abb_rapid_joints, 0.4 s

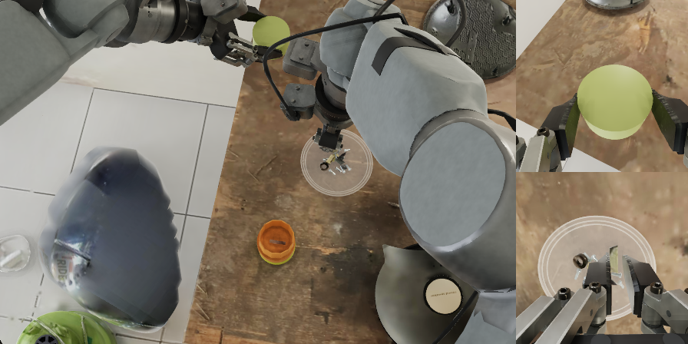R joints -139 -72 57 61 69 -21 -46, 585 -218 22, 1 0 -100, 98 -18 1, 15. L joints -8 -77 51 -46 -52 20 36, 708 -113 107, 31 -70 -64, -92 -40 0, 55. Camera 202 -161 960, 33 4 -94, 13 -99 0
T_ROB_R: MoveAbsJ [-139.1,-71.8,57.4,61.5,68.9,-20.8,-46.5], vmax, fine, tool0;
T_ROB_R: g_MoveTo 14.7;
T_ROB_L: MoveAbsJ [-8.3,-77.2,51.5,-45.6,-51.5,20.3,35.9], vmax, fine, tool0;
T_ROB_L: g_MoveTo 54.9;

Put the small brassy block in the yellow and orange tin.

T_ROB_R: MoveAbsJ [-140.2,-72.1,57.5,60.9,69.0,-20.7,-46.1], vmax, fine, tool0;
T_ROB_R: g_MoveTo 14.1;
T_ROB_L: g_MoveTo 43.3;
